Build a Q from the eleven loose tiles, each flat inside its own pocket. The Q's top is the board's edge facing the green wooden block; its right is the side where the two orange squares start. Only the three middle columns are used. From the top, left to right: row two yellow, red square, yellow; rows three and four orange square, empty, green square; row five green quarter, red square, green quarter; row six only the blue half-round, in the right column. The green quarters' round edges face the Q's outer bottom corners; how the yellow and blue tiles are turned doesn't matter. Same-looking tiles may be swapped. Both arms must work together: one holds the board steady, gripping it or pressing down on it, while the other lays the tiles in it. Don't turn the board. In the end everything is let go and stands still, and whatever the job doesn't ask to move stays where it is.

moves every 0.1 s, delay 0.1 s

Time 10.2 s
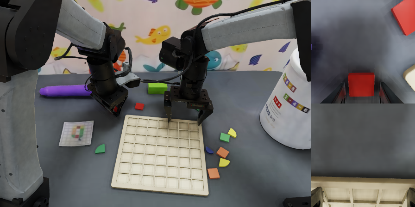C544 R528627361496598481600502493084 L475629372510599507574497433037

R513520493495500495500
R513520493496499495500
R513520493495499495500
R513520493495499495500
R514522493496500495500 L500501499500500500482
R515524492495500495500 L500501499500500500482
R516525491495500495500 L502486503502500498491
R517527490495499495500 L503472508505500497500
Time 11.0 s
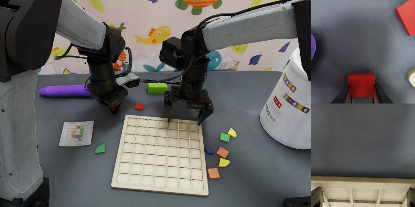C544 R528627361496598482600503493084 L475629372509599508574499433024

R517527490495499494500 L504467511507500497500
R517528490494499494500 L509461500506507499500
R517528490494499493500 L513458489505514502506
R516527490494499493500 L514462492506515502500
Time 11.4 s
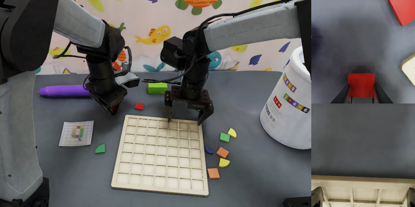C544 R528627361495598483600504493084 L475626367507600503572497430024

R516527490494499493500 L514467488506516502500
R517528490494499493500 L511473478503516503500
R517528490494499493500 L511475469502517503500
R517528490494499493500 L512478465501518503500
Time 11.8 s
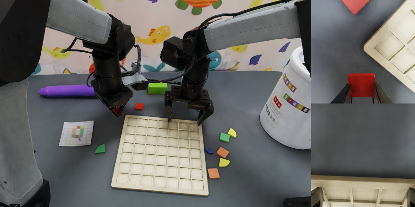C544 R528627361495598483600504493084 L479621361505600503561499421024

R517527490494499493500 L512481464501517503500
R517527491494500493500 L512483463500517503500
R517527491494500493500 L509485474501512502500
R517528490494499493500 L511487475501512501500
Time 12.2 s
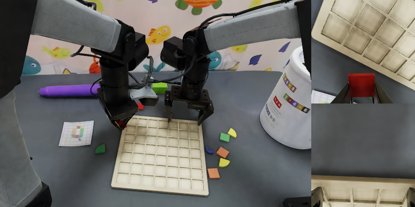C544 R528627361495598483600504493084 L484618346500600497546497411024

R517528490494499493500 L513489470501513501500
R516527490494499493500 L516489463500515502500
R516527490494499493500 L512488474500511501500
R517528490494499493500 L515491476500511500500
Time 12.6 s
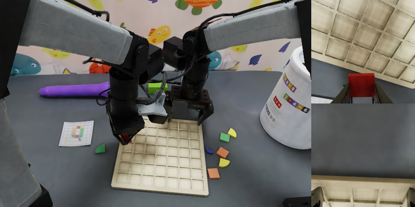C544 R528627361495598483600504493084 L488618335496600494532495405024

R517528491494500493500 L518493473499513501500
R517527490494500493500 L520494469498514501500
R517527490494499493500 L522498473497516501500
R517527490494499493500 L522501478495516501500
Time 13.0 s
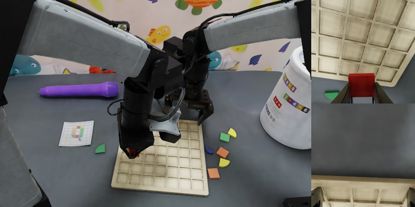C544 R528627361495598483600504493084 L494618326492599492516494402024

R517527491494499493500 L519502483495514501500
R517527490494500493500 L520502495495512500500
R517528490494499493500 L524499505497511497500
R517528490494499493500 L524499508497510496500
